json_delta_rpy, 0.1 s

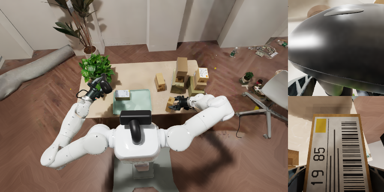R 383 -249 105, 24 78 -58, -90 40 16, 70. L 440 257 355, 84 -53 9, -19 -45 -87, 49. Camera -199 -46 1256, 49 1 -87, 0 -100 -2

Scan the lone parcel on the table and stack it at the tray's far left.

{"right": {"position": {"x": 2.0, "y": 9.7, "z": 5.5}, "rotation": {"roll": 0.6, "pitch": 5.7, "yaw": -5.5}, "grip": 0.35}, "left": {"grip": 0.06}}
